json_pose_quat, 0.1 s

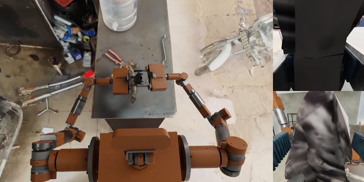R 436 -11 251, -10 98 17, 99 10 0, 85. L 439 -24 198, 0 -100 0, -100 0 0, 38. Camera -9 14 1246, 34 -2 -94, -2 -100 1
{"right": {"position": [0.436, -0.011, 0.251], "rotation": [0.570, -0.432, -0.476, -0.512], "gripper": 0.085}, "left": {"position": [0.439, -0.024, 0.198], "rotation": [0.499, 0.500, -0.500, 0.500], "gripper": 0.038}}

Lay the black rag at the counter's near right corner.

{"right": {"position": [0.435, -0.007, 0.251], "rotation": [0.570, -0.430, -0.477, -0.512], "gripper": 0.084}, "left": {"gripper": 0.000}}
